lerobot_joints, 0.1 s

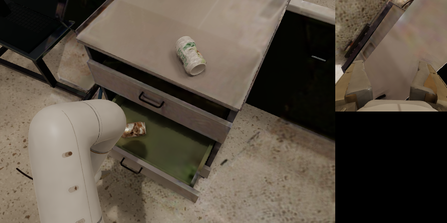R joints 37 53 57 133 -101 89 34, 449 160 367, 73 8 -68, 50 63 60, 87. Camera 279 -222 1330, 45 23 -86, 45 -89 0
{"j1.pos": 36.5, "j2.pos": 53.0, "j3.pos": 56.5, "j4.pos": 132.6, "j5.pos": -100.6, "j6.pos": 89.2, "j7.pos": 34.5, "grip.pos": 53}

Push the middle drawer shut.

{"j1.pos": 37.0, "j2.pos": 53.9, "j3.pos": 56.1, "j4.pos": 132.8, "j5.pos": -101.5, "j6.pos": 90.1, "j7.pos": 35.4, "grip.pos": 54}
